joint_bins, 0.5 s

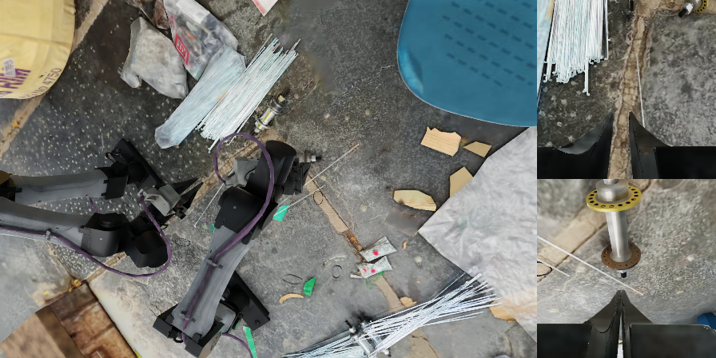R joints 25 127 106 -62 -4 -111, 440 -71 74, 10 12 -99, 68 71 15, 0. L joints -64 73 43 -37 -49 -59, 207 71 115, 79 10 -60, 11 -99 -2, 16. Camera 654 -82 758, -41 6 -91, 69 -64 -35

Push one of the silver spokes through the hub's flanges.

147 155 172 81 142 131 0 128 128 128 128 128 128 46
